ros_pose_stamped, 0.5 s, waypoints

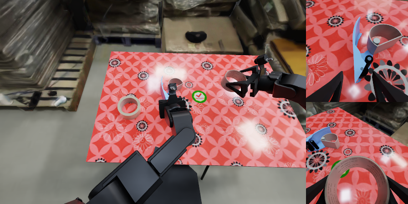R 562 -323 141, 60 60 -53, 70 -71 0, 82. L 513 -53 53, 78 12 -61, 14 -99 -2, 49. Base. Camera 214 27 576, 49 -3 -87, -2 -100 2
right_pose: {position: {x: 0.5623, y: -0.3226, z: 0.1406}, orientation: {x: -0.808, y: -0.332, z: -0.449, w: 0.187}}
right_gripper: {position: 0.0821}
left_pose: {position: {x: 0.5131, y: -0.0529, z: 0.0526}, orientation: {x: -0.896, y: -0.057, z: -0.438, w: 0.038}}
left_gripper: {position: 0.0494}
base: {forward: 0.0000, left: 0.0000, turn_left: 0.000}

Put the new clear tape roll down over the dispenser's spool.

right_pose: {position: {x: 0.5621, y: -0.3224, z: 0.1407}, orientation: {x: -0.808, y: -0.332, z: -0.449, w: 0.187}}
right_gripper: {position: 0.0409}
left_pose: {position: {x: 0.4818, y: -0.0277, z: 0.0926}, orientation: {x: -0.926, y: 0.008, z: -0.378, w: 0.018}}
left_gripper: {position: 0.0440}
base: {forward: -0.0001, left: 0.0000, turn_left: 0.000}
